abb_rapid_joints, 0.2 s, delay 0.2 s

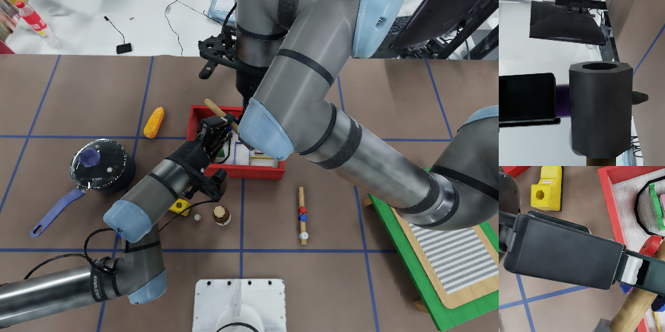R joints 44 -28 98 -131 132 -22, 443 -30 338, -24 6 -97, 93 -29 -25, 17. L joints -18 -120 -98 -161 -52 63, 489 23 297, 81 -55 -21, -19 10 -98, 23. Camera 188 -20 788, 36 -1 -93, 0 -100 1
T_ROB_R: MoveAbsJ [44.3,-27.8,97.6,-131.5,132.2,-21.6], vmax, fine, tool0;
T_ROB_R: g_MoveTo 17.1;
T_ROB_L: MoveAbsJ [-18.3,-119.6,-98.0,-160.5,-52.4,62.5], vmax, fine, tool0;
T_ROB_L: g_MoveTo 23.4;

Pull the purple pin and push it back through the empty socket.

T_ROB_R: MoveAbsJ [45.2,-26.8,97.6,-133.2,132.6,-22.6], vmax, fine, tool0;
T_ROB_R: g_MoveTo 30.6;
T_ROB_L: MoveAbsJ [-18.3,-119.7,-98.0,-160.7,-52.4,62.5], vmax, fine, tool0;
T_ROB_L: g_MoveTo 0.0;
